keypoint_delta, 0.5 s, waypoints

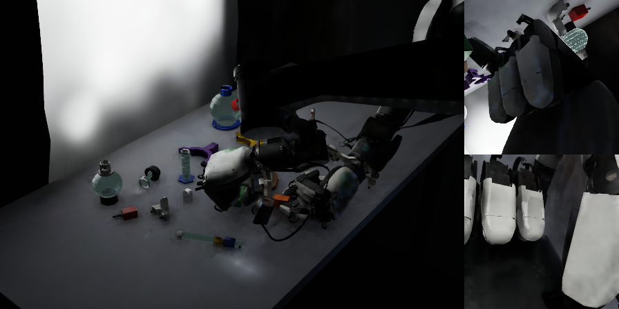R 114 715 1018, -60 78 20, 26 -5 97, 17, tips 44 95 67, 45 51 72, 27 74 5, 40 74 -9, 51 73 -27. L 11 712 1021, 8 66 74, -100 2 9, 20, tips 36 -95 68, 35 -49 70, 12 -75 5, 24 -76 -10, 38 -77 -26. Camera 737, 0 51 86, 100 0 0

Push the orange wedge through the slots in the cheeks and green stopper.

R502501507495493511483494478t500500500i500500500 L501499500518501498479502502t500500500i500501500
